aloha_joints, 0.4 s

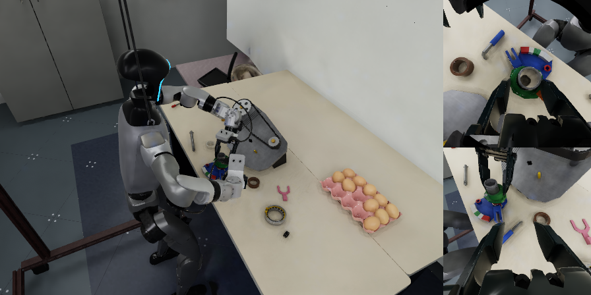R joints -15 -97 36 -14 66 -6 33, 246 -164 77, 39 72 -58, 87 -49 -1, 47. L joints -89 23 -88 42 -37 -19 -75, 253 -31 45, -47 -43 -77, -67 74 -1, 47. Camera -68 -805 863, 28 68 -67, 93 -38 0
[-1.555, 0.402, -1.537, 0.732, -0.645, -0.323, -1.312, 0.58, -0.269, -1.689, 0.621, -0.250, 1.153, -0.111, 0.583, 0.58]

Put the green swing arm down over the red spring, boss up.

[-1.557, 0.456, -1.540, 0.627, -0.649, -0.239, -1.241, 0.05, -0.269, -1.689, 0.621, -0.250, 1.153, -0.111, 0.583, 0.59]
